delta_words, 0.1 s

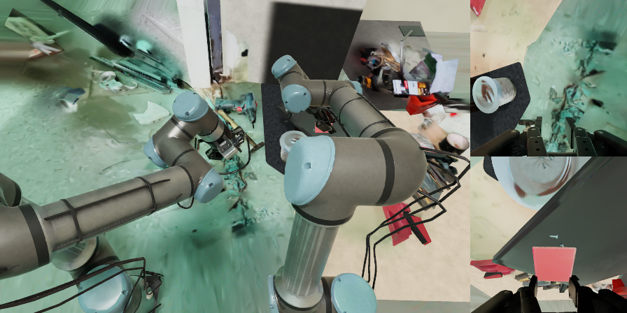R 368 769 676, 68 71 -14, 18 2 98, 46. L 13 756 543, 36 91 22, -78 42 -46, 34. Camera 966, 2 82 57, 100 -2 0

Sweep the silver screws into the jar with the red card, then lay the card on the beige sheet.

R right 33 down 6 near 11 tipnear 1 cw 8 tipright 2 close 40 L right 0 open 1
